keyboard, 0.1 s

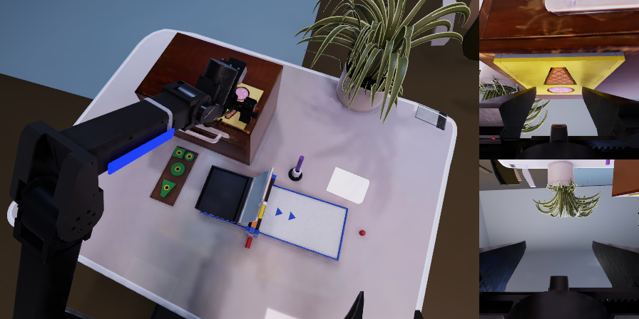R 236 495 -60, 29 18 94, -95 -4 30, 90. L -21 572 412, 33 71 62, -89 0 46, 67. Camera 803, -2 92 39, 100 2 0

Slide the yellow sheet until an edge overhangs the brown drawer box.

L> a3 f1 s6
